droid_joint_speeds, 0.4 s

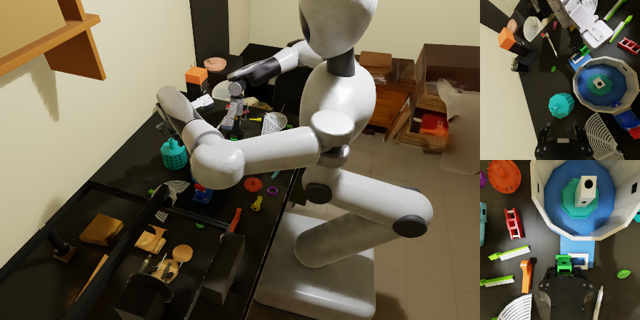R joints 63 51 -82 -97 12 38 59, 388 -156 42, 0 27 -96, 100 2 0, 30. L joints -91 31 97 -74 -13 6 -55, 557 54 196, 27 -41 -87, -76 46 -46, 57. Camera 44 879 976, 21 -69 -69, -96 -29 0

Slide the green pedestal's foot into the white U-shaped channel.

[0.01, -0.03, -0.01, 0.06, 0.00, -0.03, 0.01, 1.00, 0.00, 0.00, 0.00, 0.00, 0.00, 0.00, 0.00, 0.17]
